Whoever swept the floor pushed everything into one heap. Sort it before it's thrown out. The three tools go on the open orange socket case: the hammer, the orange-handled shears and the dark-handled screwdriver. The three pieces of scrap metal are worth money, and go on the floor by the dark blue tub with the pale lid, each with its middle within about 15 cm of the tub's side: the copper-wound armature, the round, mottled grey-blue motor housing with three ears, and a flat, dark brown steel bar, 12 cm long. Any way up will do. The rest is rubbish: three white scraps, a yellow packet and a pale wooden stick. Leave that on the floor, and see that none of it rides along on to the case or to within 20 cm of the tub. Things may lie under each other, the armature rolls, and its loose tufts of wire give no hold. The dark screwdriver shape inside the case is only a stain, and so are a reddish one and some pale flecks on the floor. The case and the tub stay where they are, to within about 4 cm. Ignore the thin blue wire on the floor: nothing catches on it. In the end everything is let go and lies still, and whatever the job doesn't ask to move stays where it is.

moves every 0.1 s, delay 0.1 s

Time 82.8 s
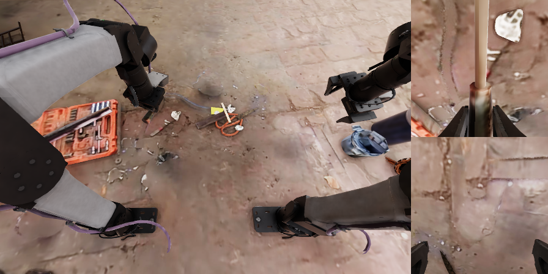C568 R603600317506599515519514403089 L458611322497600503594504465019

R499495496 L498497500
R499495496 L498497500
R499496496 L499498500
R500496496
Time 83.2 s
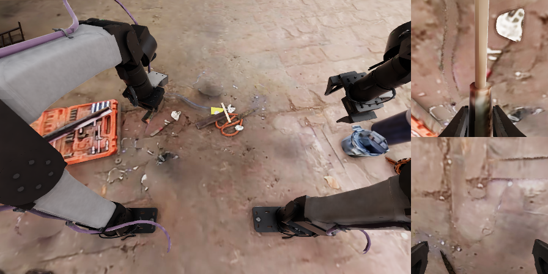C568 R603600317506599515519514403089 L458611322496600503594505465019

R500496496
R500496496
R500496496
R500496496
R500496496
R499496497
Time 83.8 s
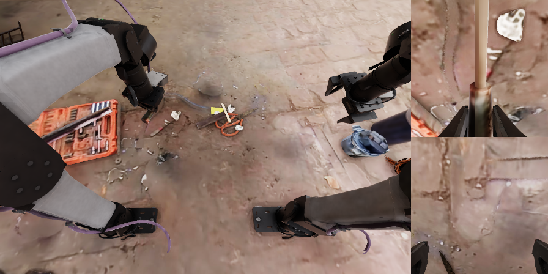C568 R603600317506599514519513403089 L458610322496600503594505465019

R499497498
R499497499
R500497499
R500497499
R500497500
R500497500
R500498500
R500498499
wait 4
R487501500500499499461 L486500500500503500490
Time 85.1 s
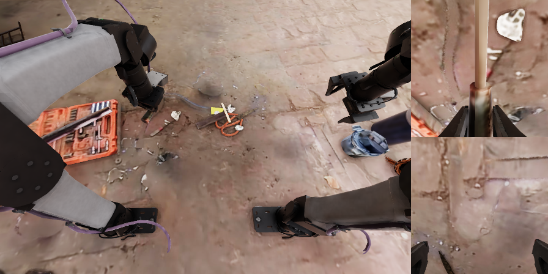C568 R603599316507599514519513403089 L458610322496600503594505465019

R475505501500498499461 L472500499501505500490
R464509502499497499479 L460500498501507500490
R462514501 L456499500502508500490
R465515502498500499500 L459499502503510501490
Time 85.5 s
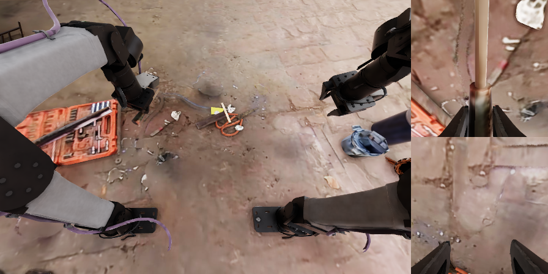C568 R595599317508599515523513404051 L448611320496600503593505463019

R467516502498501499500 L460500502503511501490
R467515502498501499500 L460501501503512501490
R467514502498501499500 L459501502503512501490
R466514502498501498500 L459500502503512501490
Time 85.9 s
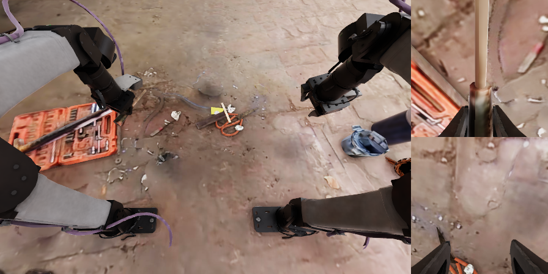C568 R582602318508599513527511404051 L434611319495600504590506457019

R466514502498501498500 L460500503503512501490
R466516501498501498500 L460500503503513501490
R467517500497501498500 L460500502503513500490
R468519500497501498500 L459501502503513500490
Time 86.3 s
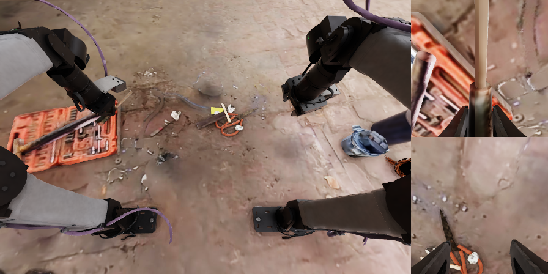C568 R570603320509599514530511405051 L420611319494600506586508450019

R468520500496501498500 L459501503503512500490
R468523501495501498500 L460502505503512500490
R467525500494501498500 L461502507504513499490
R467524502495501498500 L460503509504513499490
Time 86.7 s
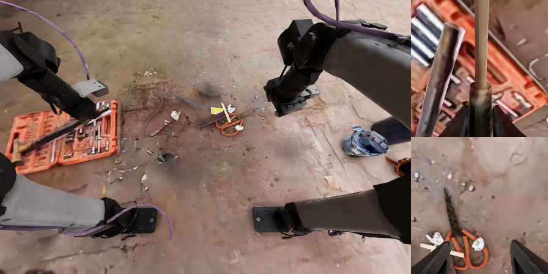C568 R558606320510599514533510406051 L405611316492599507582510443019

R467520503496501498500 L460504510504513498490
R467518505497501497500 L460504510504512498490
R466517507497501497500 L460504510504512498490
R466517506497501497500 L460504509504512498490
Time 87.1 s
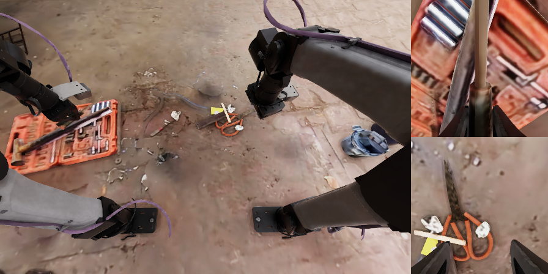C568 R545609320510599511535507407051 L391611315492599510576512437019

R467518504496501497500 L459504509503512498490
R468519502496501497500 L460504508503512498490
R468519501496500496500 L461505507503512498490
R468520500495500496500 L462506505503512497490
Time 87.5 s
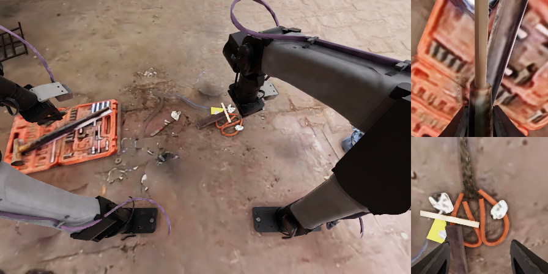C568 R533612323511599512538507408051 L376611316491599512571515431019

R468520500495500495500 L462506504502512497490
R469520500495500495500 L461506504502512496490
R470521499495500495500 L462507504502512496490
R483518497495501495500 L478507504502510496490
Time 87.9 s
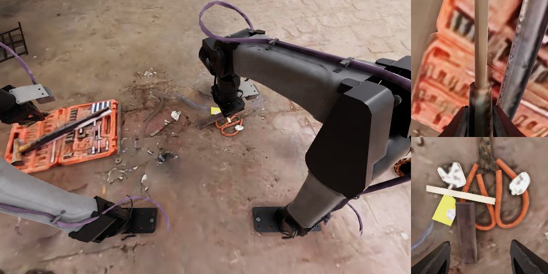C568 R520614324511599512540507409051 L362611315491599514564517425019

R485518497494501495500 L482508503502509495490
R487517497494501495500 L485508503502508495490
R485518498495500495500 L480507505503507495490
R490518494495500495500 L485509503502505495490
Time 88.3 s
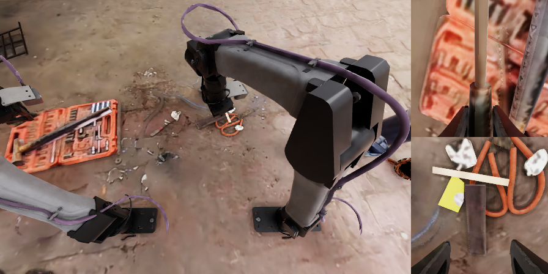C568 R512616325511599511541506409051 L353611315492598516558518421019

R494518493494500494500 L489509502501505495490
R496517496495501495500 L493509503501505495490
R495517497495501495500 L493509505502504495490
R496517496495500495500 L493509504502503495490
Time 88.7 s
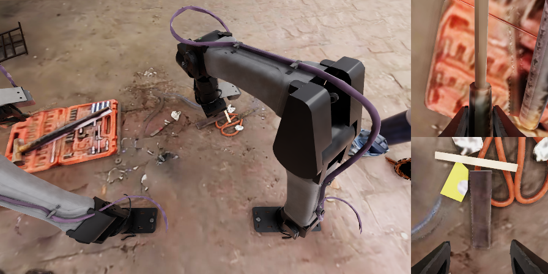C568 R508617325512599511541505409051 L348611315492598516555518418019

R496517495495500495500 L493510503502503495490
R497517495495500495500 L494510504502503495490
R498517495495500495500 L494510504502502495490
R498518496495500494500 L494510504502502495490
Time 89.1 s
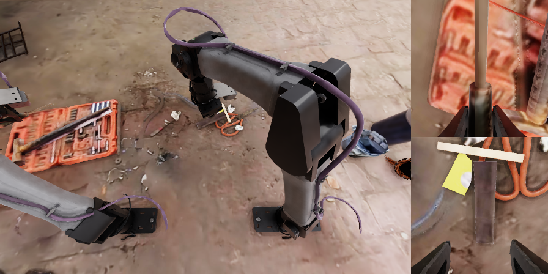C568 R505617326512599511542505409051 L345611314493598517553518417019

R500517496495500495500 L497510504502502495490
R503517495495500495500 L500509503501501495490
R505516494495500495500 L503510504501501495490
R506516495495500495500 L503509505502501495490
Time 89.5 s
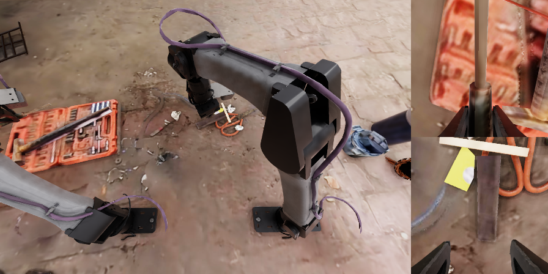C568 R503618326512599510542504409051 L343611314493598517552518417019

R505516495495500495500 L503510505502501495490
R505516495496500495500 L502510505502500495490
R505515495496500495500 L502510505502500496490
R505516495496500495500 L502510505502500496490
R505516495496500495500 L502510505502500496490
R505516495495500495500 L502510505502500496490
R505516495495500495500 L502510505502500496490
R505516495495500495500 L502510505502500496490
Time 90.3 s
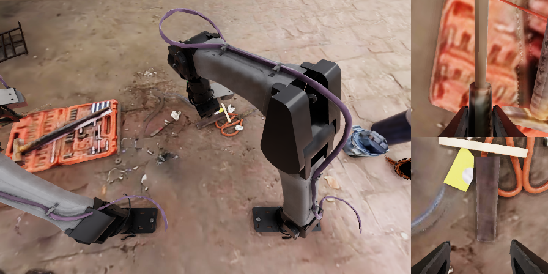C568 R504618326513599510542504409051 L343611314494598517552518416019

R505516495496500496500 L501510504501500496490
R505516496496500496500 L500508503501500497490
R504514496496500496500 L499504502
R504513496496500496500 L499498501
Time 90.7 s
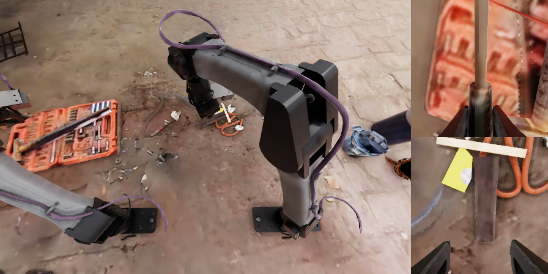C568 R504618325514599510542503409051 L344614315498598517552516416019

R504512496497500496500 L499496501
R504511497497500497500 L499496501
R504510497497500497500 L499496501
R503509497497500497500 L499496501
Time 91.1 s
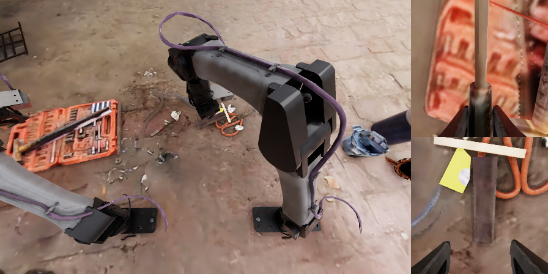C568 R504619325514599509542502409051 L344614315498598518552516416019

R503509497497500497500 L499496501
R503510497497500497500 L499496501
R503510497497500497500 L498496501
R503510497497500497500 L498496501
R503510497497500497500 L499497500
R503510497497500497500
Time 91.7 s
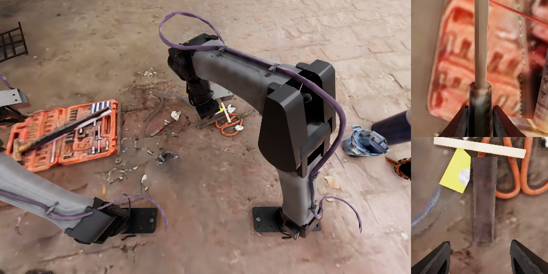C568 R504619325515599509542502409051 L344613315497598518552517416019

R503510497498500497500
R503509497498500498500
R503505498
R502504498
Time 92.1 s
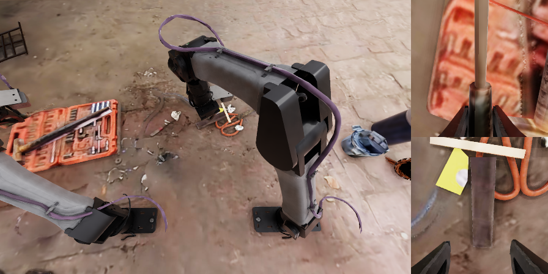C568 R504621325516598507542500409051 L344613315497598518552517416019

R502504498
R503504498
R503504498
R502504498
R502504498
R503504498 L499498501
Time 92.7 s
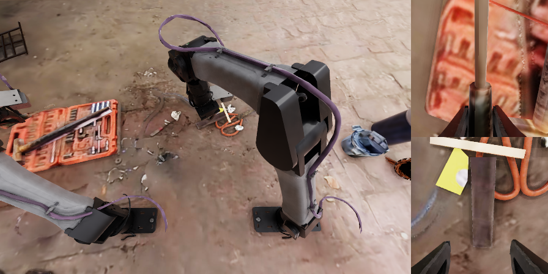C568 R504621325516598507542500409051 L344614315498598518552517416019

R502504498 L499498501
R502504498 L499498501
R502504498 L499498501
R504514498 L499508501
R505525499 L499517501
R506532500 L500525500
R505531503 L499522501
R503526505 L495513503502500503490
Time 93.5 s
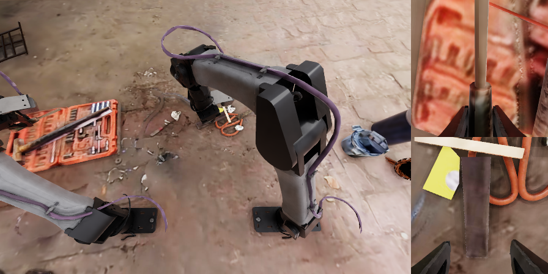C568 R505626324517598506542498409051 L345621314501599516553513416019

R501518505 L493503505503500504490
R502516504 L494501504503500504490
R503515504 L496503503502500503490
R505516502 L498504501
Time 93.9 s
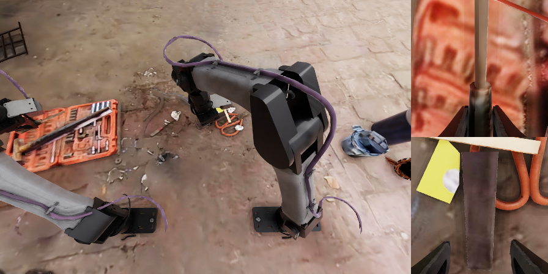C568 R505631324516598507542499409051 L344625315499598517553515416019

R505516502 L498502502
R506516502 L498502502
R506516502 L498503501
R506515502 L498501501
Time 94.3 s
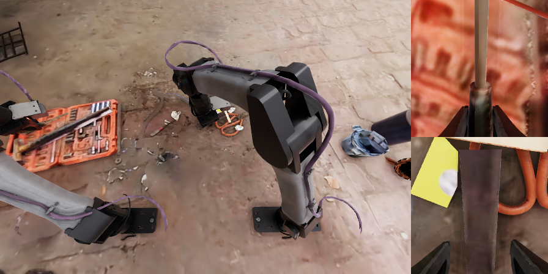C568 R505634324516598507542500409051 L344628315499598517553515416019

R505512502 L498499501
R505509501 L499497501
R505507501 L499497501
R505507500 L499497501
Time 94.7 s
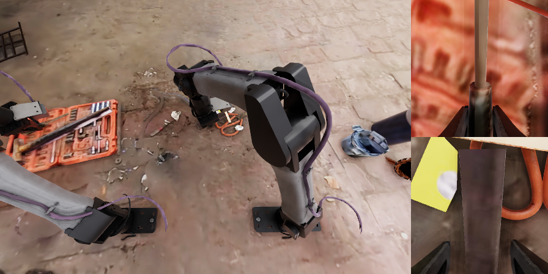C568 R505636325516598507542500409051 L344629315499598518552516416019

R506506500 L499497501
R506506500 L499497501
R506506500 L499497501
R506506500 L499497501
R506506500 L499497501
R506506500 L498497501
R505506500 L499497501
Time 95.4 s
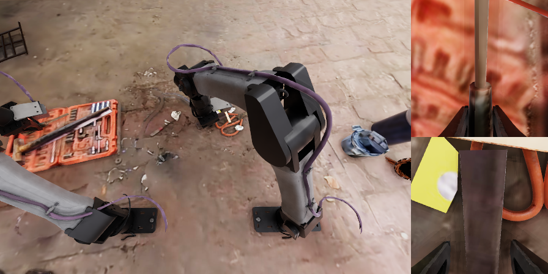C568 R506636325516598507542500409051 L344629315498598518552516416019

R502504500 L499497501
R500502500 L499497501
R500501499 L499497501
L499497501
